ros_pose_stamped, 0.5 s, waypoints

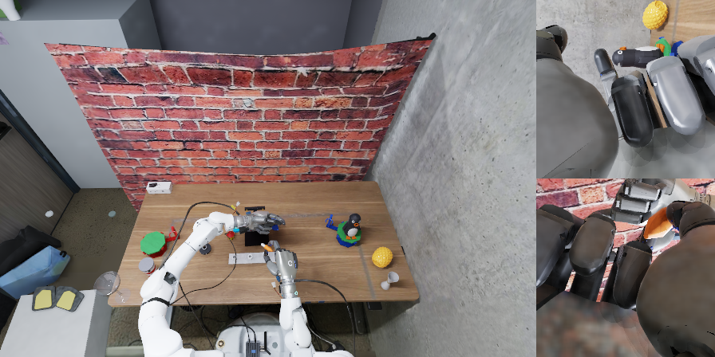R 452 -38 283, 72 45 -53, -69 51 -51, 14, tips -60 -151 226, -59 -174 226, -30 -140 134, -6 -137 140, 10 -146 127. L 551 -100 311, -56 -81 16, 45 -46 -76, 30, tips -59 150 218, -58 190 219, -28 153 120, -7 157 116, 12 162 110. Camera -71 -41 1339, 65 0 -76, -2 -100 -1
right_pose: {position: {x: 0.4518, y: -0.0384, z: 0.2832}, orientation: {x: -0.493, y: 0.722, z: -0.021, w: 0.484}}
right_gripper: {position: 0.0139}
right_thumb: {thumb_x: -0.0604, thumb_y: -0.1510, thumb_z: 0.2261}
right_index: {index_x: -0.0590, index_y: -0.1742, index_z: 0.2260}
right_middle: {middle_x: -0.0295, middle_y: -0.1395, middle_z: 0.1339}
right_ring: {ring_x: -0.0060, ring_y: -0.1371, ring_z: 0.1395}
right_little: {little_x: 0.0097, little_y: -0.1462, little_z: 0.1270}
left_pose: {position: {x: 0.5514, y: -0.1000, z: 0.3112}, orientation: {x: 0.390, y: 0.516, z: -0.762, w: 0.032}}
left_gripper: {position: 0.0301}
left_thumb: {thumb_x: -0.0592, thumb_y: 0.1505, thumb_z: 0.2181}
left_index: {index_x: -0.0583, index_y: 0.1901, index_z: 0.2186}
left_middle: {middle_x: -0.0282, middle_y: 0.1535, middle_z: 0.1197}
left_ring: {ring_x: -0.0075, ring_y: 0.1570, ring_z: 0.1163}
left_little: {little_x: 0.0118, little_y: 0.1616, little_z: 0.1101}

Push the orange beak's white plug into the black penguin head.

right_pose: {position: {x: 0.4526, y: -0.0298, z: 0.2977}, orientation: {x: -0.487, y: 0.712, z: -0.009, w: 0.505}}
right_gripper: {position: 0.0000}
right_middle: {middle_x: -0.0295, middle_y: -0.1395, middle_z: 0.1340}
left_pose: {position: {x: 0.5517, y: -0.1000, z: 0.3094}, orientation: {x: 0.389, y: 0.518, z: -0.761, w: 0.031}}
left_gripper: {position: 0.0330}
left_thumb: {thumb_x: -0.0588, thumb_y: 0.1513, thumb_z: 0.2179}
left_index: {index_x: -0.0579, index_y: 0.1892, index_z: 0.2184}
left_middle: {middle_x: -0.0282, middle_y: 0.1534, middle_z: 0.1198}
